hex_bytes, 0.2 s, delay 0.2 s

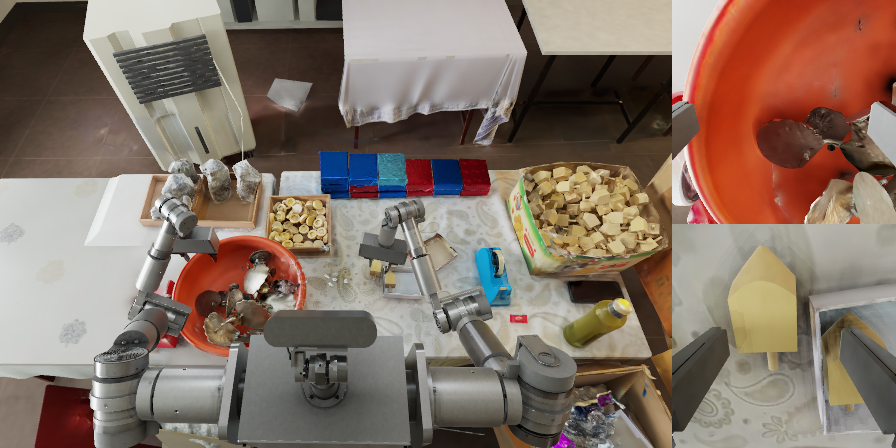R 118 1251 614, -5 100 -1, 97 4 -23, 54. L -457 1134 589, -2 100 0, 100 2 -2, 80. Camera 1306, -2 85 53, 100 2 0

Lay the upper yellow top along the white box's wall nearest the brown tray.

7FF7FF7FE8057F97FC51A80080080080080080002E
